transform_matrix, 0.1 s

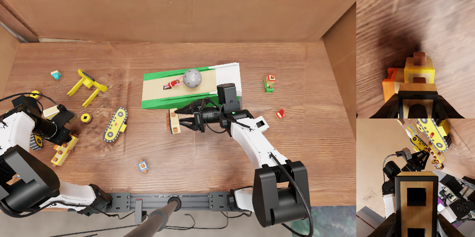R 287 -35 189, 2 97 -24, -69 -16 -71, 31. L 247 419 66, 0 -1 -100, -44 -90 1, 31. Camera 53 -33 850, 33 0 -95, -1 -100 0
right matrix: 0.728 -0.685 0.017 0.287 -0.177 -0.164 0.970 -0.035 -0.662 -0.710 -0.241 0.189; gripper: 0.031
left matrix: 0.900 -0.435 0.000 0.247 -0.435 -0.900 -0.013 0.419 0.006 0.012 -1.000 0.066; gripper: 0.031

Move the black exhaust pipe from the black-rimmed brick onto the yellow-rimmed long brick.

right matrix: 0.728 -0.685 0.016 0.287 -0.177 -0.165 0.970 -0.035 -0.662 -0.709 -0.242 0.189; gripper: 0.000
left matrix: 0.896 -0.444 0.001 0.249 -0.444 -0.896 -0.011 0.417 0.006 0.010 -1.000 0.063; gripper: 0.000
